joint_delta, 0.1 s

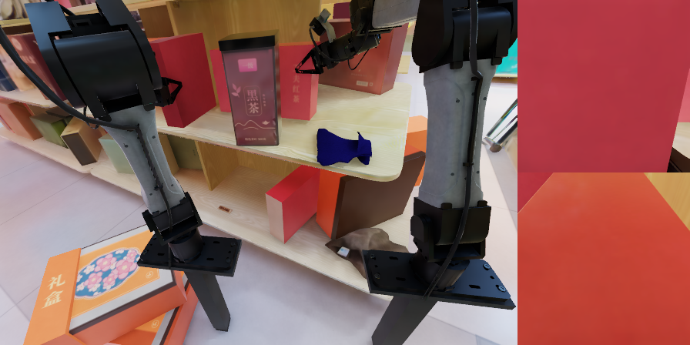R joints 11 116 106 -32 -54 -34, 481 -2 160, 28 88 -39, 95 -32 -4, 79. L joints 43 78 40 34 58 5, 357 372 159, 97 -25 -5, -26 -97 -2, 54. Camera -256 -3 319, 78 19 -59, 17 -98 -9

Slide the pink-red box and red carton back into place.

R529554575513557533459 L466537509525462488458
